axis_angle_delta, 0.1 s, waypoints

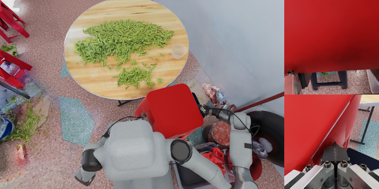R 285 -427 878, 56 54 -63, 66 -75 -5, 0. L 223 -129 801, 21 -88 -43, -97 -23 0, 70. Camera -6 -40 1935, 36 -2 -93, -9 -100 -1

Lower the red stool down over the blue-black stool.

right position: -0.6 1.7 2.2; rotation: -0.05 -0.36 0.93 2.4
left position: -0.1 -1.0 1.0; rotation: -0.97 -0.23 -0.01 2.9; gripper: 7.0
